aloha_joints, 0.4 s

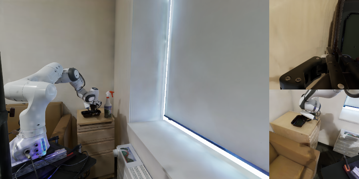R joints 28 62 -10 -75 39 147 23, 733 295 28, 18 29 -94, 50 80 34, 10. Camera -369 -813 534, 88 46 -13, 46 -88 3
[0.482, 1.082, -0.170, -1.308, 0.683, 2.573, 0.395, 0.11]

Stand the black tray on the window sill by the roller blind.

[0.495, 0.782, -0.196, -1.649, 0.730, 2.569, 0.389, 0.01]
